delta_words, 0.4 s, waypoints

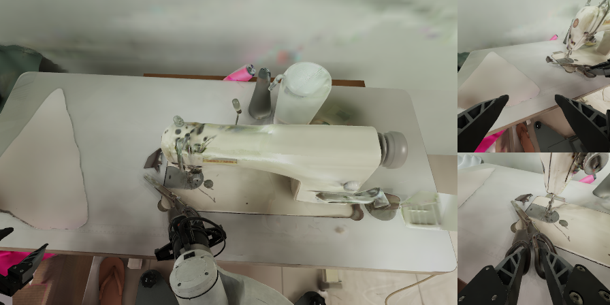R -100 753 235, -23 68 70, 93 -4 35, 24. L -408 658 171, 32 58 75, 92 0 -40, 82. Camera 777, 0 87 50, 100 0 0

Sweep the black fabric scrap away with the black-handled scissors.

R right 9 up 3 near 1 ccw 3 close 24
